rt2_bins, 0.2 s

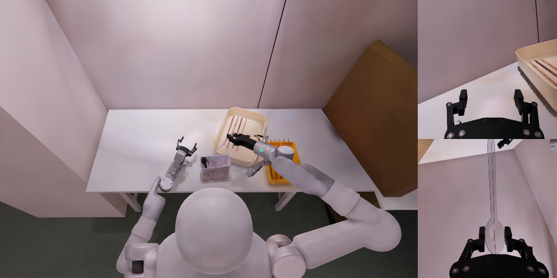R 479 -109 352, 67 64 -38, -50 76 42, 28. L 588 97 137, 90 -43 8, -39 -88 -26, 69. Camera -81 16 1206, 54 -2 -84, -4 -100 0

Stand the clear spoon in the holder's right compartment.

0 123 133 130 114 124 137 191 128 128 128 128 128 128 0
